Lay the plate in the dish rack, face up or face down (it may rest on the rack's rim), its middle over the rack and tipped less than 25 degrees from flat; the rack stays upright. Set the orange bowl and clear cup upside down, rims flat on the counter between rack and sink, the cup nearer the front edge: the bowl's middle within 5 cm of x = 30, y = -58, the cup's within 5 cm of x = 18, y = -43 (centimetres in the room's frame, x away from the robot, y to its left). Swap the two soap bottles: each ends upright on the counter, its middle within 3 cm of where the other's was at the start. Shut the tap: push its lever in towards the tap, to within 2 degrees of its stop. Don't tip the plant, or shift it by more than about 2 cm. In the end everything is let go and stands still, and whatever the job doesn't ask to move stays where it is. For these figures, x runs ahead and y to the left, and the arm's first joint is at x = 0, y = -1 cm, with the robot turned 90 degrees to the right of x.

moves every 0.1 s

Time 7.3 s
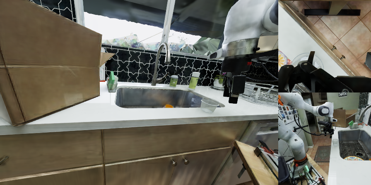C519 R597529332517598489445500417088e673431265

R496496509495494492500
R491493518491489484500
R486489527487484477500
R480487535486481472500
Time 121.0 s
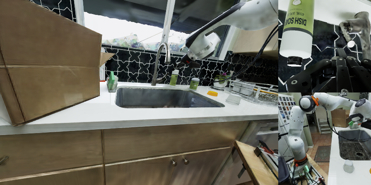C519 R579508460459567562417500444000e627443311

R502503497
R502502498
R501501498
hold
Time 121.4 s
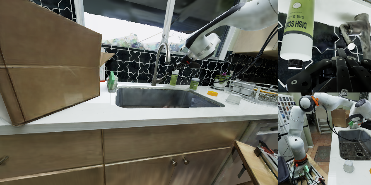C519 R580509460459567562417500445000e627443310

R500498499
R500498499
R500498499
R500498499
R500498499
R500498499
R500498499
R500498499
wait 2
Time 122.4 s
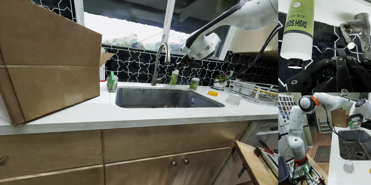C519 R580508460459567562417500445000e627443310

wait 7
R497506506
R494513513
R491519518
R490523525
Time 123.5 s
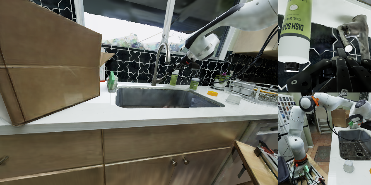C519 R578511459459568561417499444000e626443311

R490523529
R488521531
R487516528
R487511524
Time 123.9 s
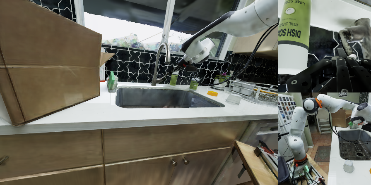C519 R576516463459568561417500445000e624447315

R486506518
R487502513
R487500510
R486500508
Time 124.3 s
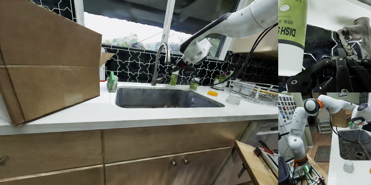C519 R574517464459568561417500444000e622448316

R485500506
R484500504
R487500505
R488501505
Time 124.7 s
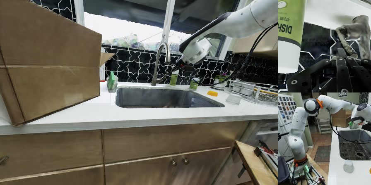C519 R572516464459568561417501444000e622448315

R489502505
R489502505
R489502505
R489502505
R489502505
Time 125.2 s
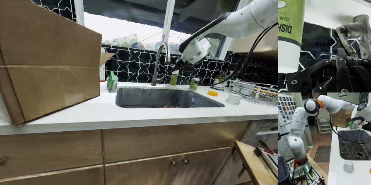C519 R572516464459567562417501445000e622448316

R489503504
R490503503
R490503501
R491503500
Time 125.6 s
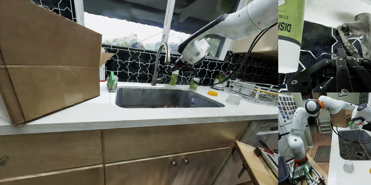C519 R571516465460567563416501446000e621449316

R492502499
R492502497
R493501496
R493501496
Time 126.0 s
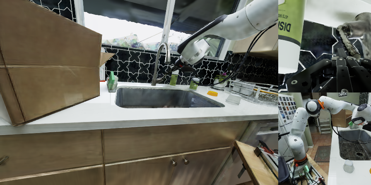C519 R571516466460567563416501446000e620450317

R493501495
R493501496
R493501495
R493501496
R493501496
R493501495
R498502499
R503503502
R508501503
R513499503
R519490496
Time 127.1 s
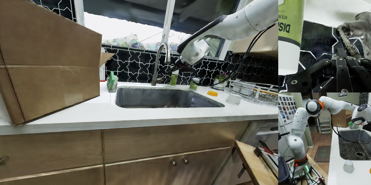C519 R571517466460567563416500446000e620450317

R524481490
R531473480
R539466470
R549469457498498499500
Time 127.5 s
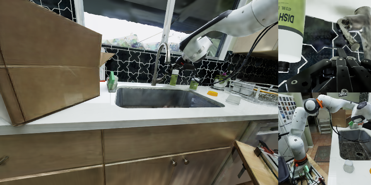C519 R573510464459565564416500446000e623447314

R557475447498498498500
R550486453497498499500
R540495463497499499500
R530501474
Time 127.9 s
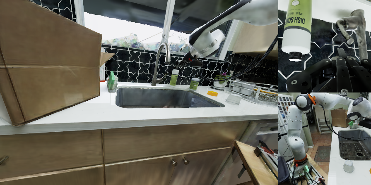C519 R581504456457566562416498445000e631439307

R524504483499499497500
R522505488500499496500
R522503491500499496500
R520501493
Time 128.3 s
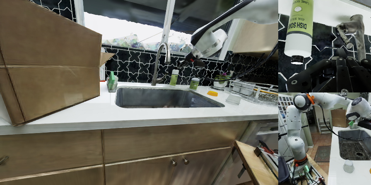C519 R584505453458567562417499445000e633438305

R515500494
R508500496
R503501498
hold
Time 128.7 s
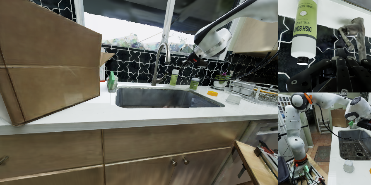C519 R587505451459567561417499444000e636436303

R498501502
R498501503
R498500503
R498500503
R498500503
R498500503
R499500503
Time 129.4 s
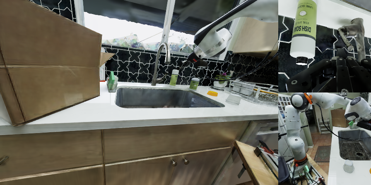C519 R587505451459567561417500444000e636436303

R500501503
R500501503
R500501503
R500500503
R500499503
R500499503
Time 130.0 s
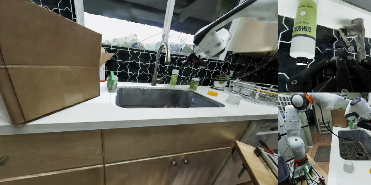C519 R586505452459567561417500444000e635436304

R500499502
hold
hold
hold
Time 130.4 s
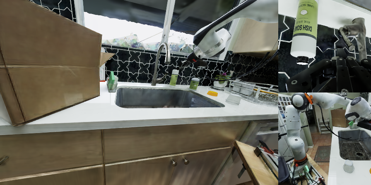C519 R587505452459567562417501444000e635437304

hold
hold
R499500499500500501540
R500500499500500501540
R500500499500500501540
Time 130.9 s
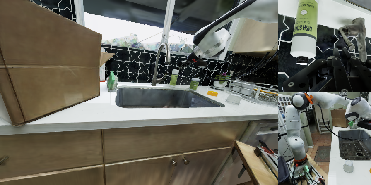C519 R587505452459567562417501444017e635437304

R500500499500501501540
R500500499500500501540
R499500499500500501540
R500500499500500500540
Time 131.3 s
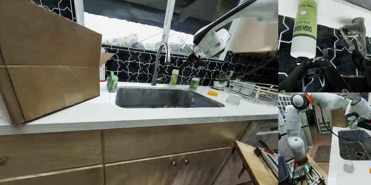C519 R586505452459567562417500445052e635437304

R500500499500500500540
R500500500500500500531
R500500500500500500522
R500500500500500500514
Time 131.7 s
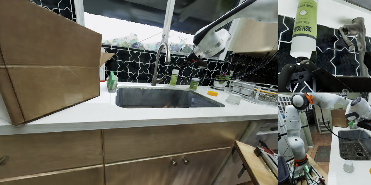C519 R586505452459567562417500445086e635437304

R500500500500500500505
R500500500
hold
hold
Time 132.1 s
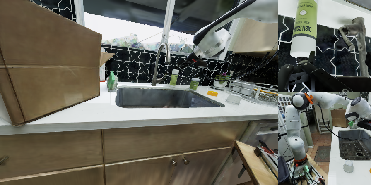C519 R586505452459567562417500445088e635437304

hold
hold
hold
hold
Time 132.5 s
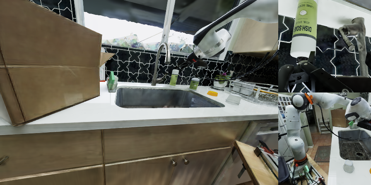C519 R586505452459567562417500445088e635437304

hold
hold
hold
hold
